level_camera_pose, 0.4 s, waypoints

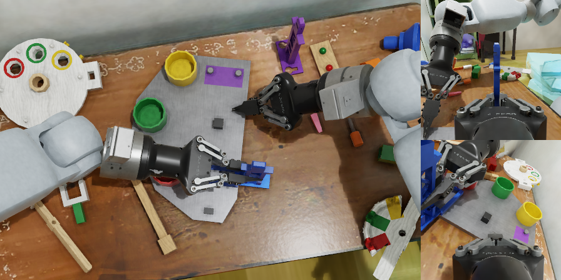R 28 843 253, -76 64 7, -23 -38 89, 0. L 57 802 129, 96 27 -11, -12 0 -99, 10. Camera 864, -2 97 23, 100 2 0
R507711313424564507477462589000 L514701282596527489488500401010

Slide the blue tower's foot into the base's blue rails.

R508714312425566506475464590000 L512701282595529489488500401000
